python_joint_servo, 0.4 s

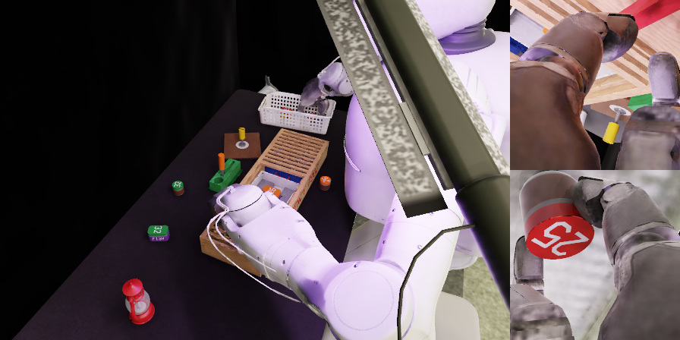R joints 38 -77 25 107 -116 22 -34, 360 -413 34, -9 -35 -93, -97 26 0, 31, tips -48 -75 199, -46 -115 200, -26 -77 96, -5 -81 91, 14 -87 80. L joints 22 -71 49 115 -108 13 0, 358 188 104, -7 -36 -93, 98 -18 0, 16, tips -40 83 193, -39 105 192, -22 72 103, -2 75 100, 16 82 88. Camera 82 756 804, 30 -69 -66, -91 -40 1
right.servo_j([0.671, -1.351, 0.444, 1.865, -2.019, 0.392, -0.596])
right.gripper.move(0.031)
right.move_thumb(-0.048, -0.075, 0.199)
right.move_index(-0.046, -0.115, 0.200)
right.move_middle(-0.026, -0.077, 0.096)
right.move_ring(-0.005, -0.081, 0.091)
right.move_little(0.014, -0.087, 0.080)
left.servo_j([0.380, -1.242, 0.859, 1.999, -1.893, 0.220, 0.006])
left.gripper.move(0.016)
left.move_thumb(-0.040, 0.083, 0.193)
left.move_index(-0.039, 0.105, 0.192)
left.move_middle(-0.022, 0.072, 0.103)
left.move_ring(-0.002, 0.075, 0.100)
left.move_little(0.016, 0.082, 0.088)

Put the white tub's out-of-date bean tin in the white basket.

right.gripper.move(0.042)
right.move_thumb(-0.050, -0.071, 0.200)
right.move_index(-0.047, -0.117, 0.200)
left.gripper.move(0.018)
left.move_thumb(-0.040, 0.084, 0.193)
left.move_index(-0.039, 0.104, 0.192)
